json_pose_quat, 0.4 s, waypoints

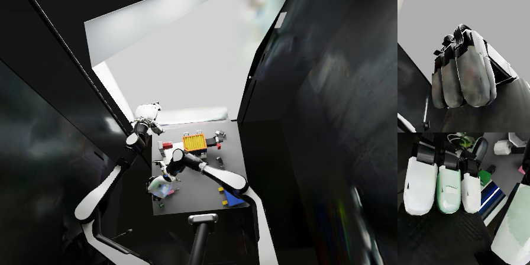R 329 221 45, -12 -10 -99, 82 -58 -4, 47, tips 47 105 72, 52 35 79, 23 78 2, 36 76 -13, 48 75 -28. L 617 194 207, 28 -69 -67, 96 16 24, 91, tips 26 -135 67, 32 -20 75, 9 -85 -1, 27 -83 -16, 40 -82 -29. Camera 74 8 1189, 43 0 -90, -4 -100 -2
{"right": {"position": [0.329, 0.221, 0.045], "rotation": [0.018, 0.884, 0.460, -0.075], "gripper": 0.047, "thumb": [0.047, 0.105, 0.072], "index": [0.052, 0.035, 0.079], "middle": [0.023, 0.078, 0.002], "ring": [0.036, 0.076, -0.013], "little": [0.048, 0.075, -0.028]}, "left": {"position": [0.617, 0.194, 0.207], "rotation": [0.371, 0.626, 0.664, -0.171], "gripper": 0.091, "thumb": [0.026, -0.135, 0.067], "index": [0.032, -0.020, 0.075], "middle": [0.009, -0.085, -0.001], "ring": [0.027, -0.083, -0.016], "little": [0.040, -0.082, -0.029]}}

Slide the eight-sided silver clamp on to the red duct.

{"right": {"position": [0.334, 0.218, 0.021], "rotation": [0.031, 0.889, 0.445, -0.098], "gripper": 0.054, "index": [0.052, 0.036, 0.079]}, "left": {"gripper": 0.096, "thumb": [0.027, -0.134, 0.067]}}
